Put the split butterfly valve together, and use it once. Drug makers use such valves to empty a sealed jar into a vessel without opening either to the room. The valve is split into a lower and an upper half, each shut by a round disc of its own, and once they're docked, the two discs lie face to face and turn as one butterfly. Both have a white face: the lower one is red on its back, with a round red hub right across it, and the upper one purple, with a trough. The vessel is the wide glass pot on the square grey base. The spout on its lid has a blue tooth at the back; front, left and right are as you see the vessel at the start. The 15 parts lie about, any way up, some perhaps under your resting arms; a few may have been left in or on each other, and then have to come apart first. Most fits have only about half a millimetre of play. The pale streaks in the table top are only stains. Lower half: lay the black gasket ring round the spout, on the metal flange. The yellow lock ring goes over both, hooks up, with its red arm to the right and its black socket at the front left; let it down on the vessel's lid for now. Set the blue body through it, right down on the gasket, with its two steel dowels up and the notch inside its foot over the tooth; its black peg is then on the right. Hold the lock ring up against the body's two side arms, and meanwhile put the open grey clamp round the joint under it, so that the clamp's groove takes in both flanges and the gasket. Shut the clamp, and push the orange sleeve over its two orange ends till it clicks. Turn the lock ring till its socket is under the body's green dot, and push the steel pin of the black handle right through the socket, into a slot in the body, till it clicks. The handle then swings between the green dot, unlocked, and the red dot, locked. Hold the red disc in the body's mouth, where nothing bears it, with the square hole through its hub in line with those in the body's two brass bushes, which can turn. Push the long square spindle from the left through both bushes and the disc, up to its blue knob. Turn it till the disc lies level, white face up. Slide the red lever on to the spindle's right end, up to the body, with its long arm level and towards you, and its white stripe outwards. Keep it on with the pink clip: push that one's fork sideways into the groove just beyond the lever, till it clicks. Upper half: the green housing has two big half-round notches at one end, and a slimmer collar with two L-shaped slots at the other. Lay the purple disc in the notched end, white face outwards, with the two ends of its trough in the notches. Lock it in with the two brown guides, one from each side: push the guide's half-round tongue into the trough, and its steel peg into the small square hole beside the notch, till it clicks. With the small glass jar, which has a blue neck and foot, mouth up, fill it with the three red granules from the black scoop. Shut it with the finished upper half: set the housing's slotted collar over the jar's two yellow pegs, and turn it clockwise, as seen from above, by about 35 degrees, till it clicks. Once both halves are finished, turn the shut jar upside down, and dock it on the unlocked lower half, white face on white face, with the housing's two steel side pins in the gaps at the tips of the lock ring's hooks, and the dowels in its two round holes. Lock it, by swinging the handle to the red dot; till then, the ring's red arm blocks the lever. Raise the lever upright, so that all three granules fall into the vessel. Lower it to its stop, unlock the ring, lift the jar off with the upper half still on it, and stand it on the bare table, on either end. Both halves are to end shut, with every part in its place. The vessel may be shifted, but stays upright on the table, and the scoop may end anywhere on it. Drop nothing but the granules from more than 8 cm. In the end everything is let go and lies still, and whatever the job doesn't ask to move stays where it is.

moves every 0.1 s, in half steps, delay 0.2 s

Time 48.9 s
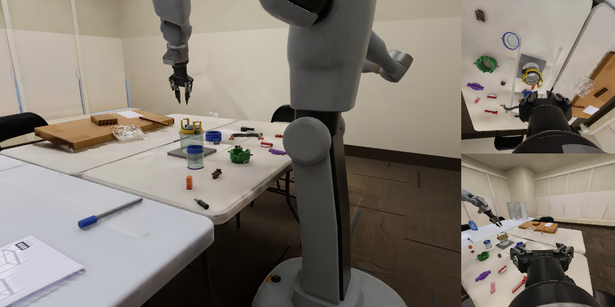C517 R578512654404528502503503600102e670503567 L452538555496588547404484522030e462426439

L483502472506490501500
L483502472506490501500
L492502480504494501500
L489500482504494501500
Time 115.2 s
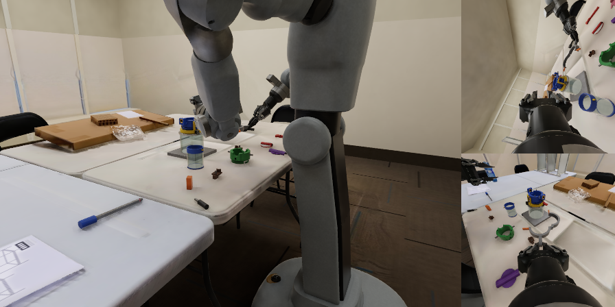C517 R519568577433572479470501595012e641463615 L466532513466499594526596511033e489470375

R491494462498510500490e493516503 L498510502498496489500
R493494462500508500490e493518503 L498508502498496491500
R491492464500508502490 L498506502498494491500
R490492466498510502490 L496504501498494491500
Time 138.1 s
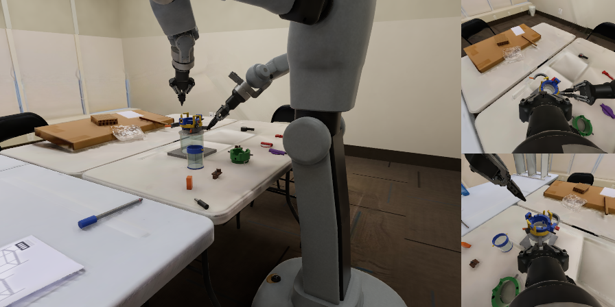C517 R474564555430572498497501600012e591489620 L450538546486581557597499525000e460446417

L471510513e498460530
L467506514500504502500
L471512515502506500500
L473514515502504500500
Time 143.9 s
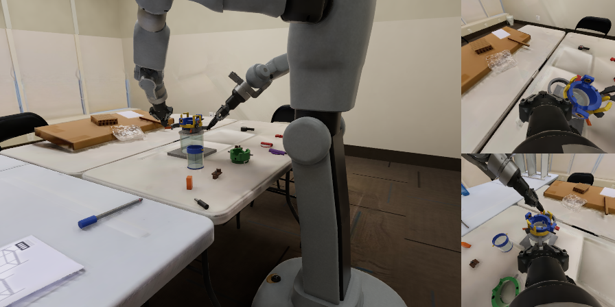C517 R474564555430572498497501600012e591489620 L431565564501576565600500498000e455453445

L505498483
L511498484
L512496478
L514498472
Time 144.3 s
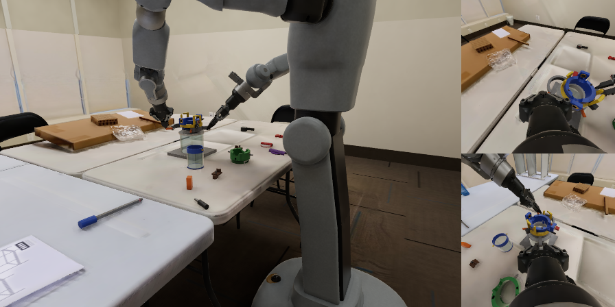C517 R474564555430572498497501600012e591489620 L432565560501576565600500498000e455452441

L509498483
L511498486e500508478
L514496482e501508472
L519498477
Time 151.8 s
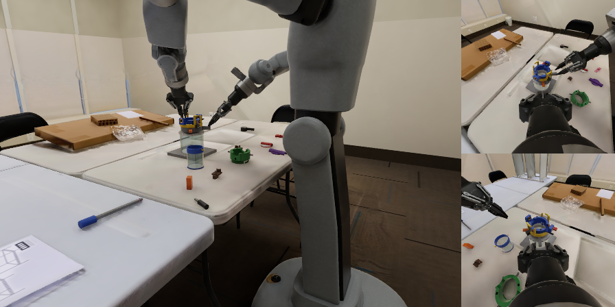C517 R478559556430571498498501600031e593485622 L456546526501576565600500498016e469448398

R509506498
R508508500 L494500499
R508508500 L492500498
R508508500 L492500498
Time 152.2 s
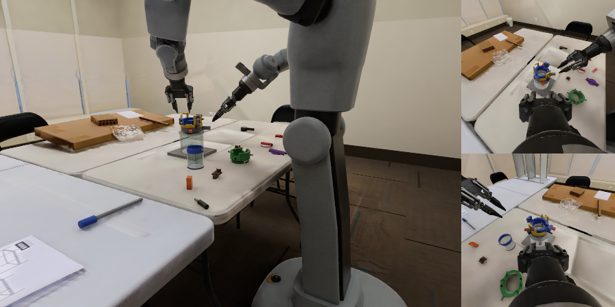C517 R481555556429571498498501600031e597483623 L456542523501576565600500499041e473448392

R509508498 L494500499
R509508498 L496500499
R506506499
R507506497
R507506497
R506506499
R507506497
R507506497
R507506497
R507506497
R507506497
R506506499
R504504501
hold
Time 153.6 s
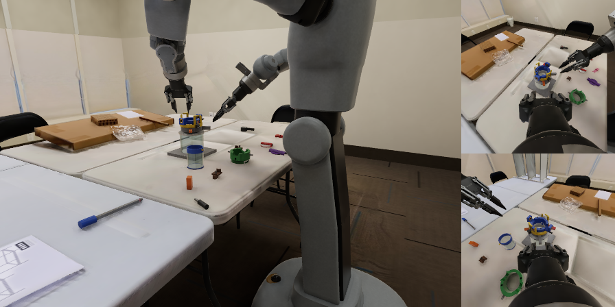C517 R481556556430571498498501600031e597483623 L455542523500576565600501499041e473448392

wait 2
L500502500500502502500e500500500
L505510497499508504500e497496504
L511520494496514509500e494492509
L518528489493520513500e493488515
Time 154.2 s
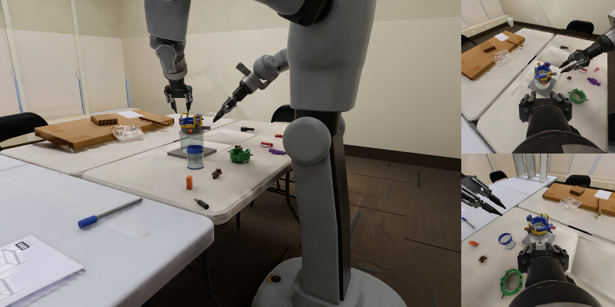C517 R482556556430571498498501600031e597483623 L455542523500576564600502498041e473448392

L527534485491528517500e490482518
L533544478488534518500e490478522
L536548470486540520500e489476524
L537552458484544521500e489472526
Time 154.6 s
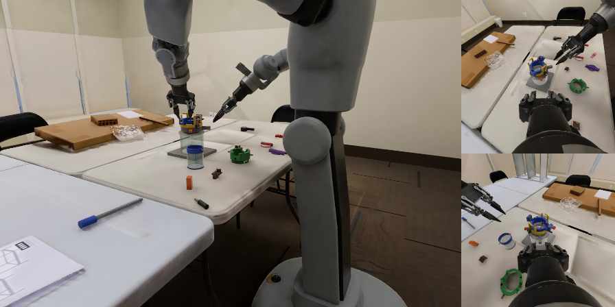C517 R482556556430571498498501600031e597483623 L458548520501580560597513481041e471445395

L537554448481546523500e490468529
L539556436480550520500e492468531
L537556426478554520500e492466531
L527554414474552519500e494466531
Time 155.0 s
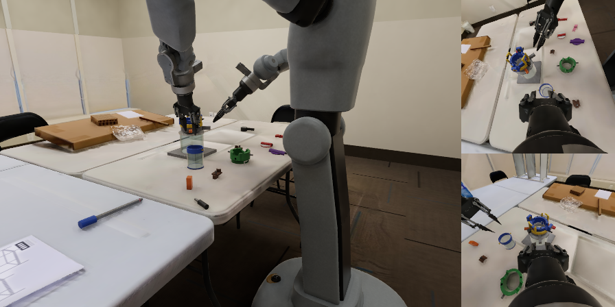C517 R482556556430571498498501600031e597483623 L464559511504588548582524449041e469439401

L525548405472552517500e496466530
L517540401473552515500e499464528
L510534398473548513500e501466529
L501526400473544511500e501468525
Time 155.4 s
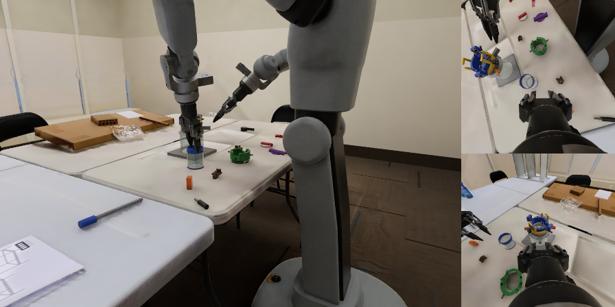C517 R482556556430571498498501600031e597483623 L469570493506596529552521418041e468432407

L498520406474538509500e502472523
L494512417478532508500e502476519
L495506432482528507500e503480515
L496504448485520505500e502486511
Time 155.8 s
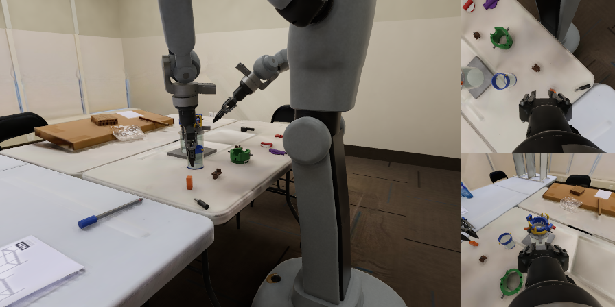C517 R482556556430571498498501600031e597483623 L468575473503600509523508403041e468426412

L502502468491512502500e500492508
L504500489e502496502
L505500497
hold
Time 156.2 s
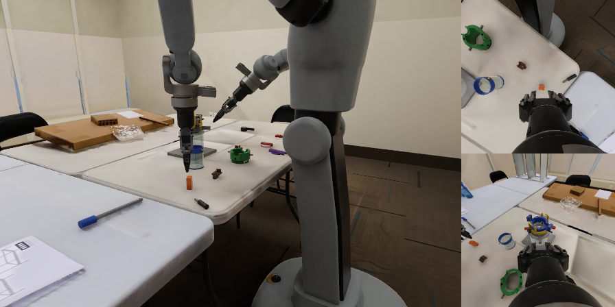C517 R482556556430571498498501600031e597483623 L467576464500600500511500401041e469423414

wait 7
L502510502498508500500
L502518502498516498500
L501522504500518498500
L497518504500512500500
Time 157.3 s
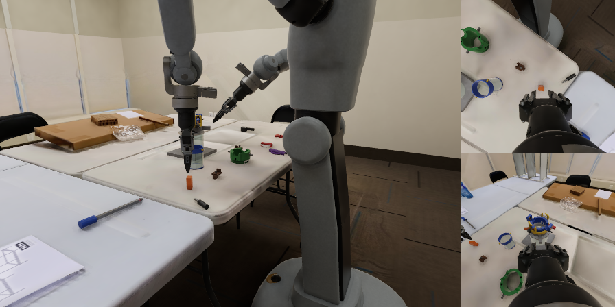C517 R482556556430571498498501600031e597483623 L468577464500600499506499400041e468423416

L500516502500506500500
L498516502
L498516502500502500500
L497514504
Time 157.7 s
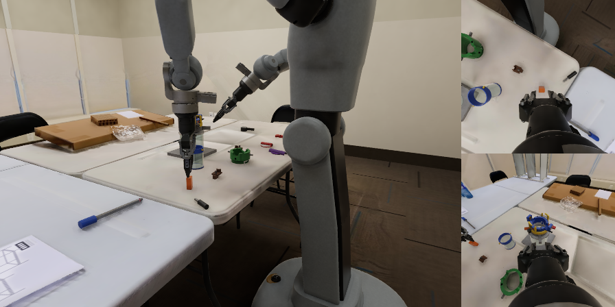C517 R482556556430571498498501600031e597483623 L468581464501600499499499400041e466425419

L497512504
L498512502502502502500
L496510501
L500510500
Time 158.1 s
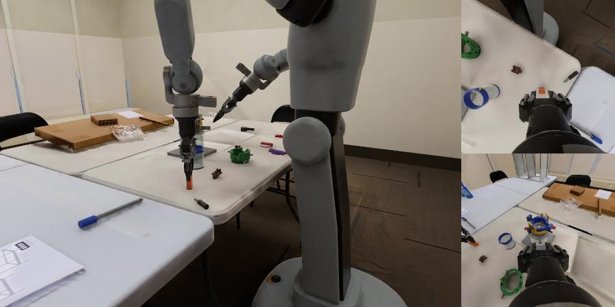C517 R482556556430571498498501600031e597483623 L468583464501600499497499400041e465427420

L500510500
L498510502500502500500
L495508503
L497508504
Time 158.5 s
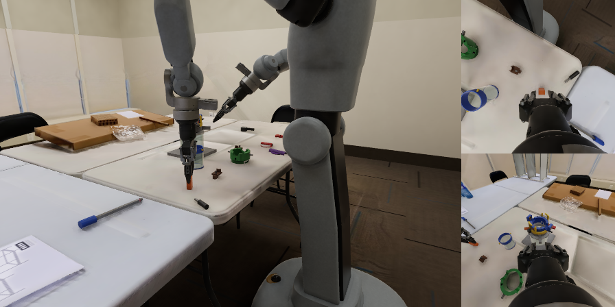C517 R482556556430571498498501600031e597483623 L468585464501600500497500400041e464428421

L499510504
L500510502
L498510502
L497510504
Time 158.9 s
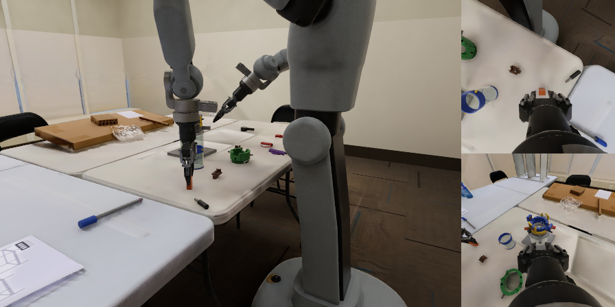C517 R482556556430571498498501600031e597483623 L468587464501600500496500400041e463430422

L495508503
L495504503500500500460
L498502502500500500460
L500502502500500500469
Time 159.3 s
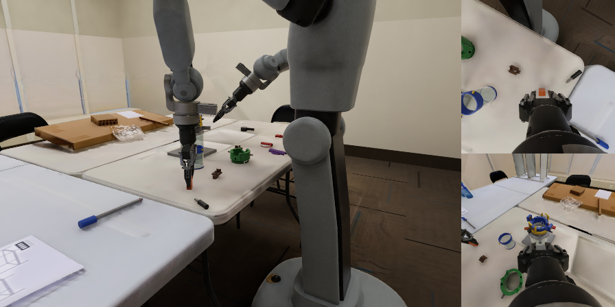C517 R482556556430571498498501600031e597483623 L468588464501600500496500400036e463431422

L500502502500500500479
L500500502500500500479
L500500500500500500479
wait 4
L500470502
L500438502
L498432508509506508490
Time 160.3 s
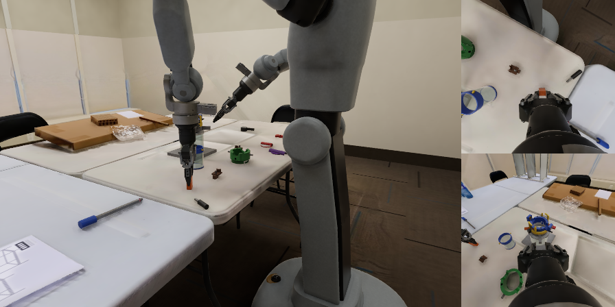C517 R482556556430571498498501600031e597483623 L468587464501600499496499400022e464430422

L500442508516514513490
L508458512519518516490
L504466519520520520490
L507472526522520521490e530502441
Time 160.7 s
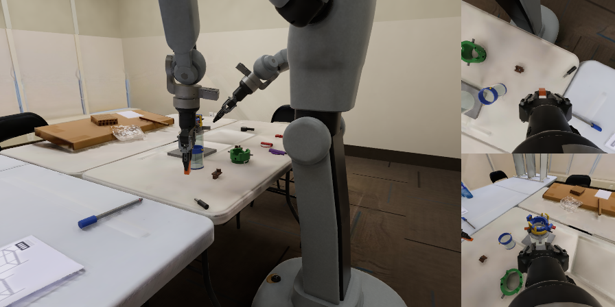C517 R482556556430571498498501600031e597483623 L466575466493600507488506401022e470421413

L506472534522520521490e528510440
L506478532519516516490
L505484527516512513490
L501486525514510513490
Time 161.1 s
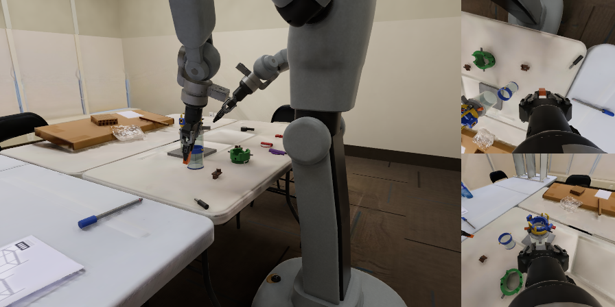C517 R482556556430571498498501600031e597483623 L466569472480595524472518406022e476420403

L502490521511510508490
L500490522509510508490
L497488526510508510490
L501490527512510511490
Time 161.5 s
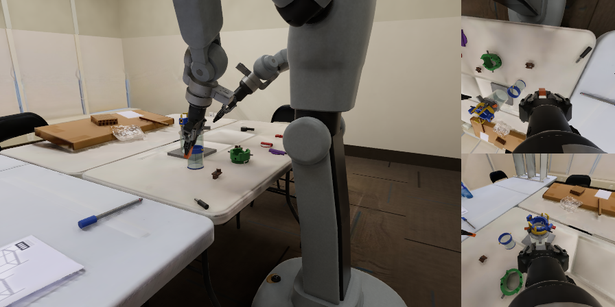C517 R482556556430571498498501600031e597483623 L465566477475590534462523411022e477421401

L503492525512510511490
L502496513507506505490
L503496515505506505490
L497494524509508508490
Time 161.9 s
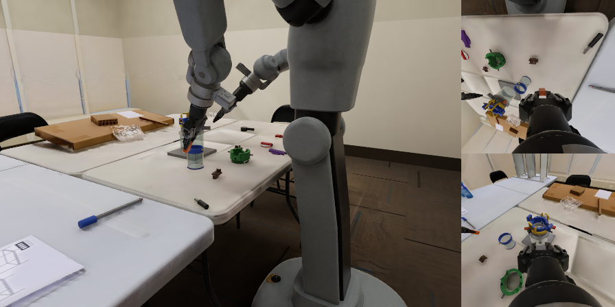C517 R482556556430571498498501600031e597483623 L465563482471585543454527415022e476422401

L499492528510508510490e497526483
L497492528510510510490e500530478
L498494522509506506490
L496494522509506508490
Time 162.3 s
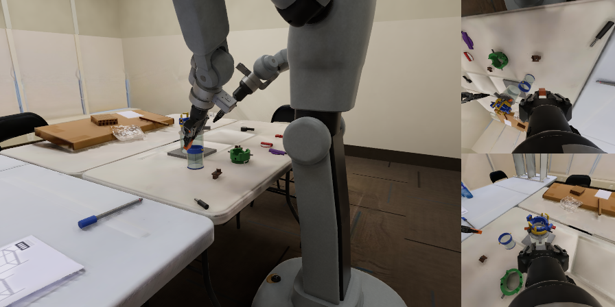C517 R482556556430571498498501600031e597483623 L465562487468581550447529420022e476425399

L495494527510508510490
L497494528510508510490e503538472
L495494527510508510490e509544463
L496496522507506507490
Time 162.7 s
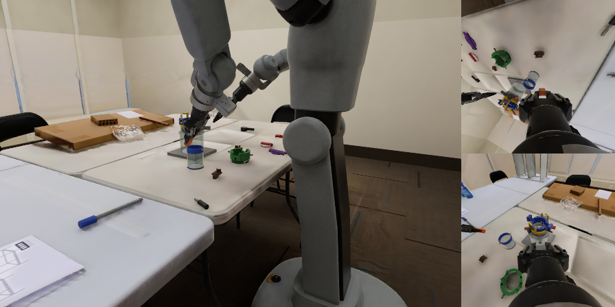C517 R482556556430571498498501600031e597483623 L464560492467575557440530426022e475430397

L494498521507508507490
L493496527511508508490e510542469
L493496527510508510490e517554456
L493496527510508510490
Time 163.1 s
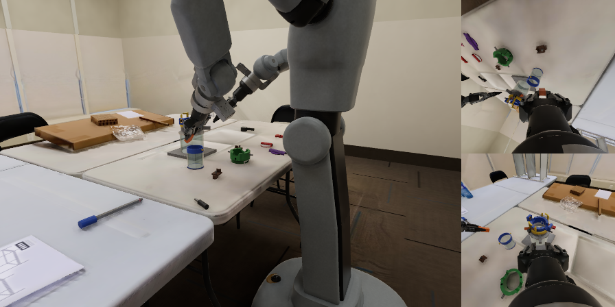C517 R482556556430571498498501600031e597483623 L464559498466569564434531432022e475436393

L493496523509506508490
L493498523509506508490e510540478
L495496527510510510490e510544478
L493498525510508510490
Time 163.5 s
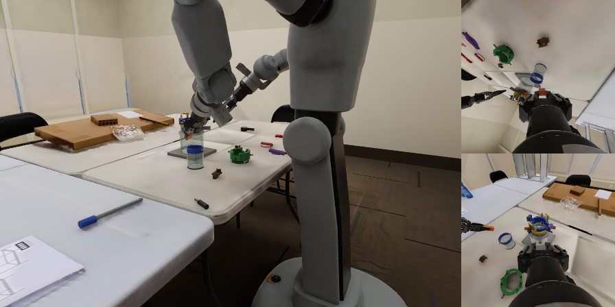C517 R482556556430571498498501600031e597483623 L463558503466562571428531438022e477445388

L493498527510508510490
L496500522507508507490
L494500521507508507490e496526501
L495498527510510510490e496532501
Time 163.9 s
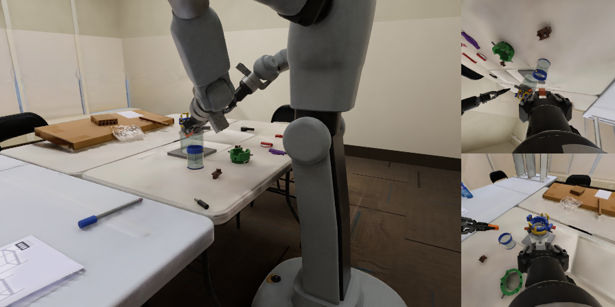C517 R482556556430571498498501600031e597483623 L463557509467554577422530445022e475450388

L493502527512508511490
L492502529512510512490
L497502518507508507490e498524500
L495504515507506507490e506530491
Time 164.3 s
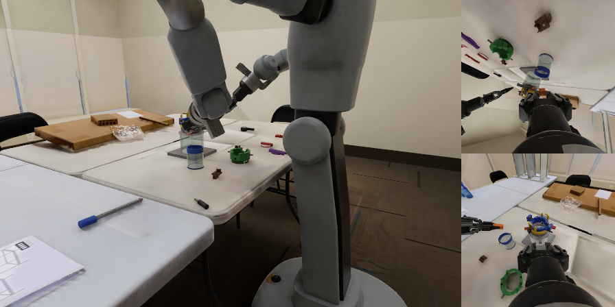C517 R482556556430571498498501600031e597483623 L462557515469546583416528453022e473455391

L494502521510508510490
L494502529512512512490
L493504525510510512490
L493506523512510512490e496538509
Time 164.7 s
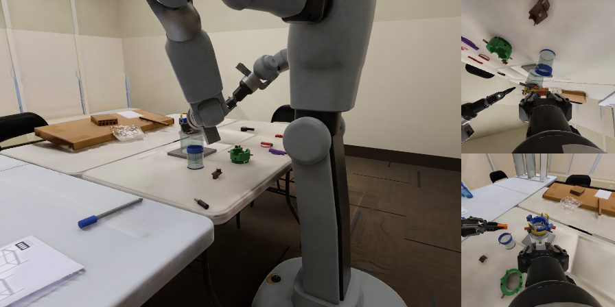C517 R482556556430571498498501600031e597483623 L462557519472538588412525461022e471460393

L493508523514512513490e502548498
L488510518512510512490
L489506516508508510490
L493506515510508510490
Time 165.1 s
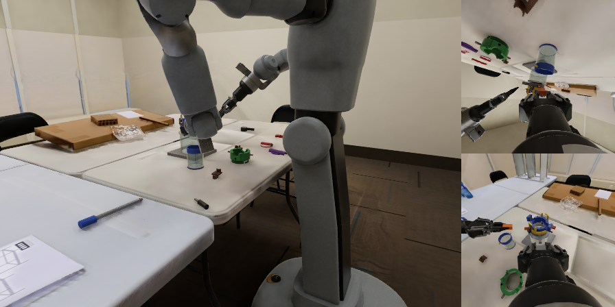C517 R482556556430571498498501600031e597483623 L462557524477528593406520471022e469467396

L495506515512510512490e527560477
L490512510510508510490
L486510509510506510490
L493506507507504507490
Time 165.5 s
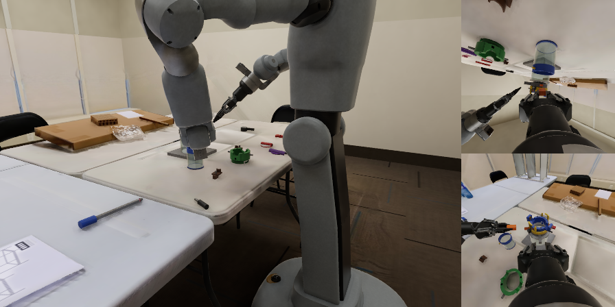C517 R482556556430571498498501600031e597483623 L462558528482519597403514479022e472477394

L493508503507504507490
L497506507508508510490
L491512504509506508490
L491510504509506508490
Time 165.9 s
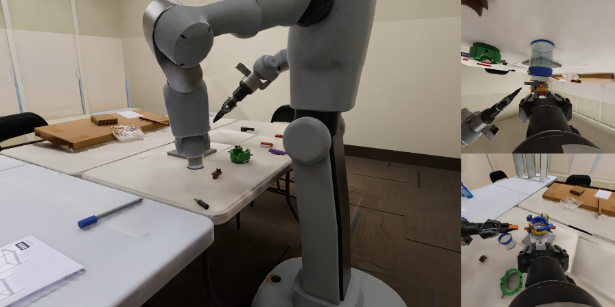C517 R482556556430571498498501600031e597483623 L462559530486512598402509485022e477485392

L491510502507504507490
L492508500505504505490
L495506503503502505490
L495504505503502505490
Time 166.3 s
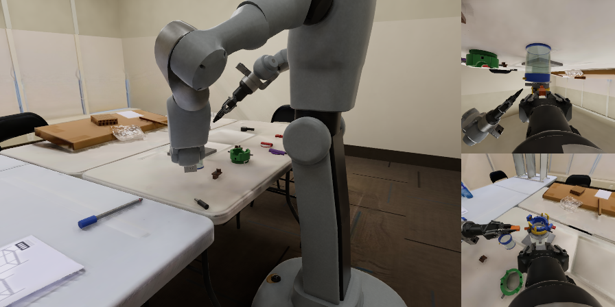C517 R482556556430571498498501600031e597483623 L462561531491506599401505491022e482495391

L497502507
L495504507504502503490
L498504508504504503490e520530502
L497506507504502503490
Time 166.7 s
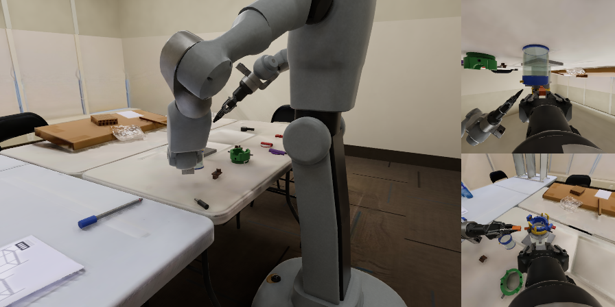C517 R482556556430571498498501600031e597483623 L461562532493504600400503493022e485499391

L493506505503500505490
L497504504
hold
Le513512498
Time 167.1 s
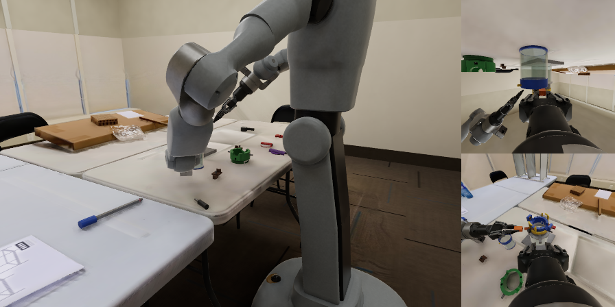C517 R482556556430571498498501600031e597483623 L461563534495502600400500495022e487504392

Le513512498
hold
hold
hold
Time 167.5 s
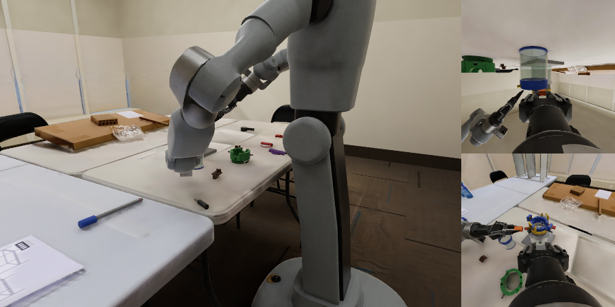C517 R482556556430571498498501600031e597483623 L461563534494501600400500494022e489505391

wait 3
L500500500502502500490
L498500500504500501490
L495498503
L497498507
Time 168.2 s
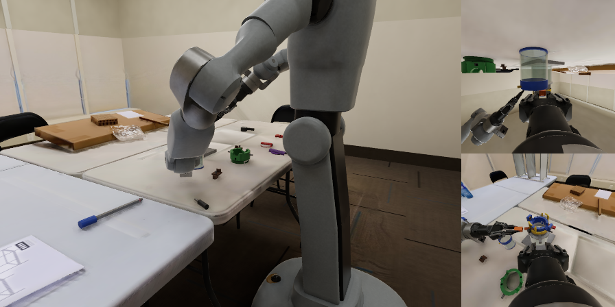C517 R482556556430571498498501600031e597483623 L461563534495500600400500495022e489506392

L496498509e525526499
L497498507e531528498
L495498503
L495498503
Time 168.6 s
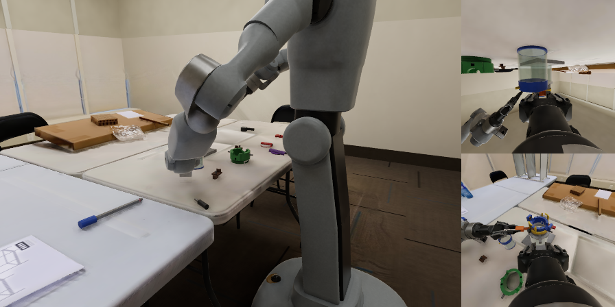C517 R482556556430571498498501600031e597483623 L461563536495500600400500495022e492509392

L499498506
L499498506e522522500
L498498508e528528501
L497500507
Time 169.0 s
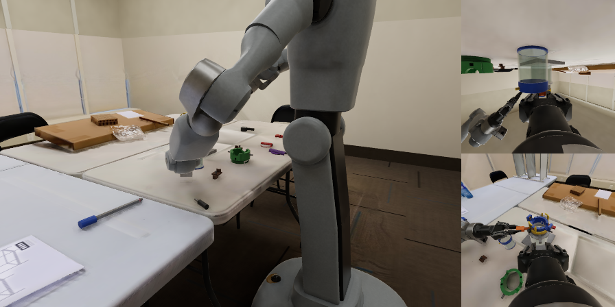C517 R482556556430571498498501600031e597483623 L461563536495500600400500495022e494511392

L497498507
L497498506
L497498506e520520504
L498498508e526524505
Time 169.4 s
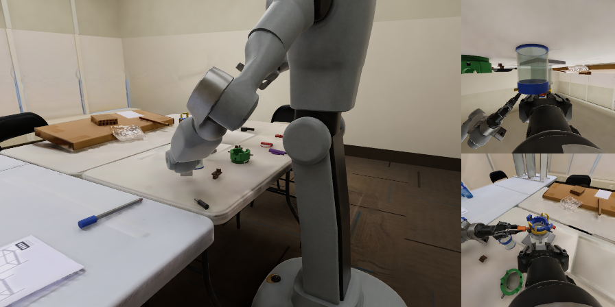C517 R482556556430571498498501600031e597483623 L461563538494500600400500494022e497515392

L497498506
L497498507
L498498510
L498498510e518520510
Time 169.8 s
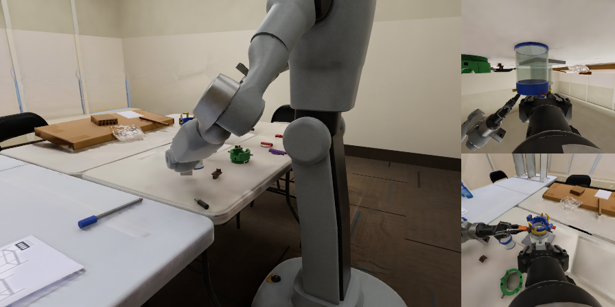C517 R482556556430571498498501600031e597483623 L461563539494500600400500494022e501518393

L498498508e525522507
L499498506
L498498508
L499498506
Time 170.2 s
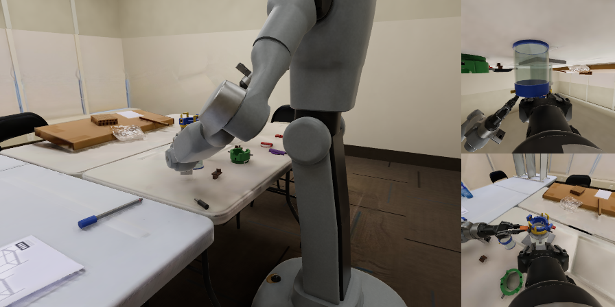C517 R482556556430571498498501600031e597483623 L460563541494500600400500494022e503521394

L499498506e515516507
L499498506e519518508
L497498504
L497498504
